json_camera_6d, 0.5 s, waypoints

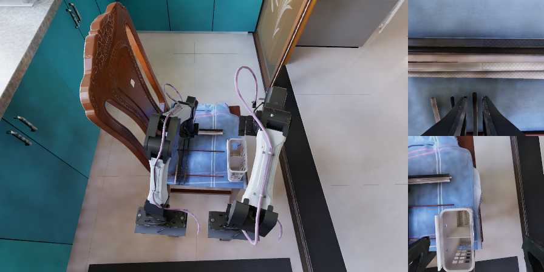R 190 -27 776, 4 4 100, 100 7 -4, 90. L -77 7 1091, 1 49 87, 100 5 -4, 15. Camera 970, 0 -50 -87
{"right": {"position": [0.190, -0.027, 0.776], "rotation": [0.074, -0.997, 0.039, 0.997, 0.072, -0.040], "gripper": 0.090}, "left": {"position": [-0.077, 0.007, 1.091], "rotation": [0.062, -0.873, 0.484, 0.998, 0.051, -0.036], "gripper": 0.015}}

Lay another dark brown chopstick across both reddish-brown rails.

{"right": {"position": [0.190, -0.027, 0.776], "rotation": [0.074, -0.997, 0.038, 0.997, 0.072, -0.040], "gripper": 0.090}, "left": {"position": [-0.065, -0.021, 1.048], "rotation": [0.175, -0.860, 0.480, 0.985, 0.149, -0.092], "gripper": 0.014}}
